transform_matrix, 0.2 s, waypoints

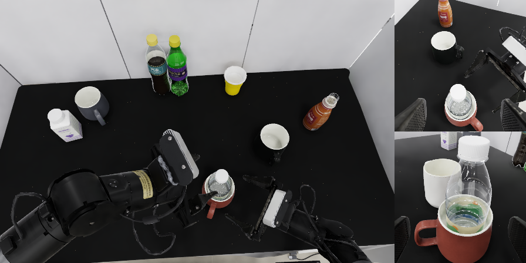R 202 -140 125, 51 80 -31, 84 -53 1, 99. L 212 -40 299, 29 -69 -66, -92 -38 0, 70. Camera 88 -27 757, 43 -2 -90, -5 -100 0
right matrix: 0.154 0.845 0.512 0.202 0.264 -0.535 0.803 -0.140 0.952 0.012 -0.305 0.125; gripper: 0.099
left matrix: 0.254 -0.923 0.288 0.212 -0.610 -0.384 -0.693 -0.040 0.750 0.000 -0.661 0.299; gripper: 0.070

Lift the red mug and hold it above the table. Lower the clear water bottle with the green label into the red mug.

right matrix: 0.171 0.837 0.519 0.197 0.248 -0.546 0.800 -0.148 0.954 -0.008 -0.301 0.137; gripper: 0.101
left matrix: 0.258 -0.922 0.290 0.212 -0.602 -0.388 -0.698 -0.041 0.756 0.005 -0.655 0.299
